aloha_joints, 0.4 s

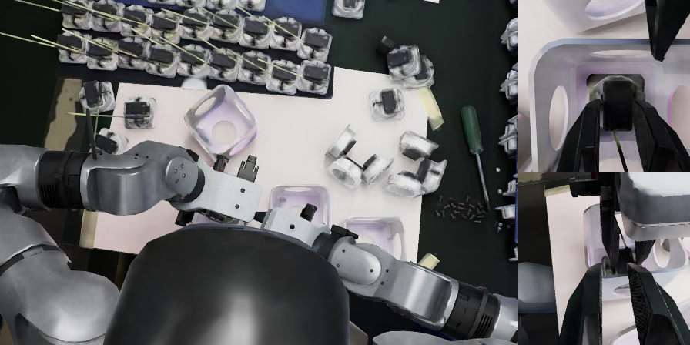R joints -16 -60 57 -50 34 24 1, 128 18 83, 24 85 -47, 96 -27 0, 17. L joints -57 60 -67 -45 -31 63 -35, 156 51 36, -7 -38 -92, -98 17 0, 21. Camera 86 -4 703, 18 2 -98, 13 -99 0
[-1.000, 1.045, -1.177, -0.783, -0.542, 1.092, -0.620, 0.26, -0.286, -1.050, 0.994, -0.865, 0.591, 0.411, 0.011, 0.21]

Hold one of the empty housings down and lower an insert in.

[-0.988, 1.032, -1.198, -0.774, -0.533, 1.096, -0.599, 0.44, -0.286, -1.050, 0.995, -0.865, 0.592, 0.411, 0.011, 0.20]
